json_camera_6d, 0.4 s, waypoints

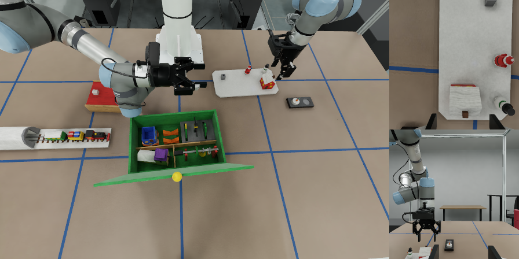R 33 -178 564, 100 -2 7, 5 91 -41, 74. L 381 -268 802, -5 41 91, -12 -91 41, 76. Camera 707, 5 -42 -91
{"right": {"position": [0.033, -0.178, 0.564], "rotation": [0.054, -0.412, -0.909, 0.046, 0.911, -0.410], "gripper": 0.074}, "left": {"position": [0.381, -0.268, 0.802], "rotation": [-0.992, 0.085, -0.093, -0.116, -0.907, 0.405], "gripper": 0.076}}

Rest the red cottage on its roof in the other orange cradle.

{"right": {"position": [0.033, -0.178, 0.564], "rotation": [0.055, -0.412, -0.909, 0.046, 0.911, -0.410], "gripper": 0.074}, "left": {"position": [0.375, -0.274, 0.804], "rotation": [-0.992, 0.087, -0.092, -0.117, -0.907, 0.405], "gripper": 0.076}}
